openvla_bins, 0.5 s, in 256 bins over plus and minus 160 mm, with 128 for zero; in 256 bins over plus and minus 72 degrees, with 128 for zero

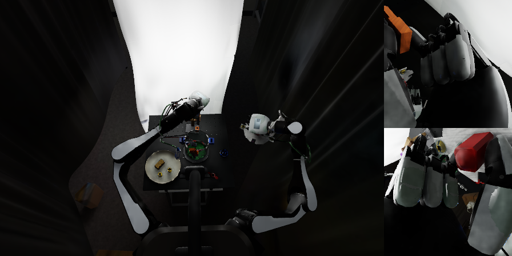R 341 16 1116, -1 55 84, 89 39 -25, 27, tips 40 97 68, 43 48 76, 23 76 1, 39 72 -12, 53 71 -25. L 25 -71 1115, 29 63 72, 46 -75 47, 12, tips 34 -91 73, 36 -57 80, 15 -76 10, 31 -76 -4, 44 -76 -15. Camera 1157, 1 -54 -84

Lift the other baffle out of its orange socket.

128 128 128 128 128 128 0 128 128 128 128 128 128 128 128 128 128 128 128 128 128 128 132 128 134 129 106 92 0 128 128 128 128 128 128 128 128 128 128 128 128 128 128 128
